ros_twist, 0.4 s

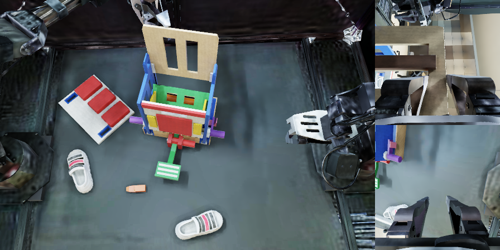R 2 -273 183, 0 29 -96, 4 -96 -29, 29. L 210 20 331, -84 -55 2, 1 2 100, 24. Camera -231 -17 837, 39 0 -92, -3 -100 -1

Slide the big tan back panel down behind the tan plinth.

right_twist: {linear: {x: 0.000, y: 0.000, z: 0.000}, angular: {x: 0.00, y: 0.00, z: 0.00}}
right_gripper: {position: 0.030}
left_twist: {linear: {x: 0.001, y: -0.001, z: -0.028}, angular: {x: 0.00, y: 0.00, z: 0.00}}
left_gripper: {position: 0.000}
